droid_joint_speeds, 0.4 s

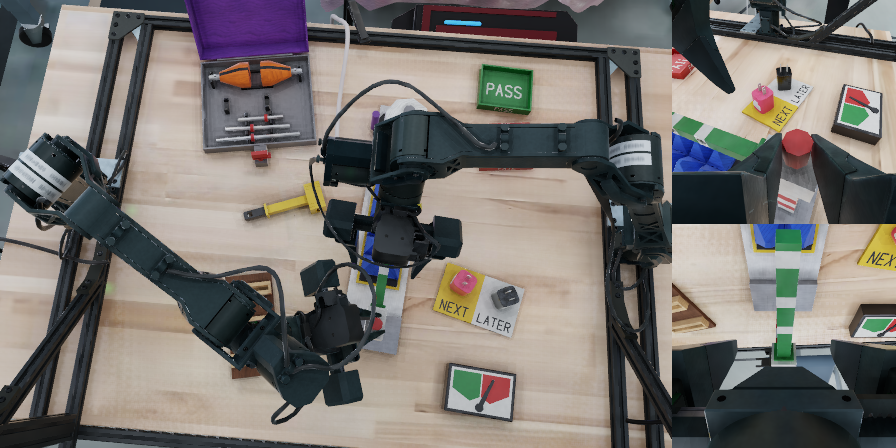R joints -1 122 109 -74 -36 -85, -93 -35 145, -59 5 -81, -9 -100 0, 80. L joints -33 112 79 -9 -41 -31, -180 -24 154, 24 -83 -51, -96 -28 0, 18. Camera -258 27 964, 26 2 -97, 8 -100 0

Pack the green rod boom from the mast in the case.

[0.00, 0.00, -0.01, 0.01, -0.01, 0.00, 0.05, 0.00, 0.00, 0.00, 0.00, 0.00, 0.00, 0.88]
